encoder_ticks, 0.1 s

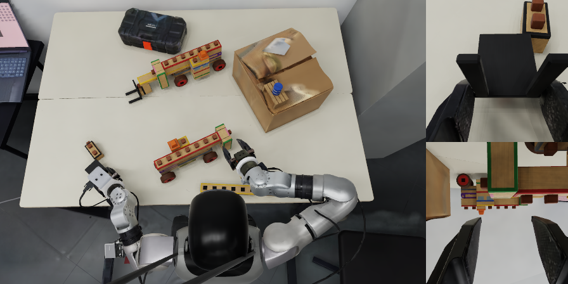R joints -83 -75 87 -47 -80 0 51, 299 -50 155, 78 37 -50, -43 90 0, 45. L joints 0 17 33 -26 -42 50 39, 241 388 36, 59 63 -50, 73 -69 -1, 51. Camera 14 3 1034, 32 0 -95, -2 -100 -1
1105,1194,3035,1518,1139,2044,2624,45,2044,2244,2420,1754,1569,2621,2488,51

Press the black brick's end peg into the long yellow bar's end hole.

1105,1194,3035,1518,1139,2044,2624,46,1948,2324,2483,1752,1473,2758,2528,11
